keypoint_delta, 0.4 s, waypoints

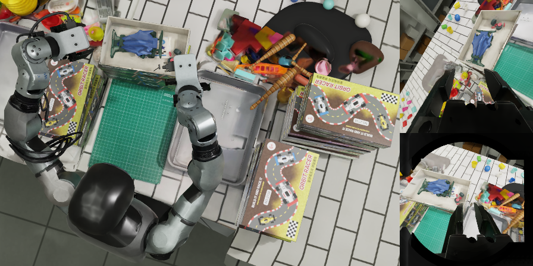R -30 995 302, -7 63 77, 100 0 9, 19. L -278 980 373, 52 72 46, 27 37 -89, 55. Camera 1256, 0 99 14, 100 0 0

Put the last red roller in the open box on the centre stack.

R500502500506500500497500498 L500500500501502496499498504
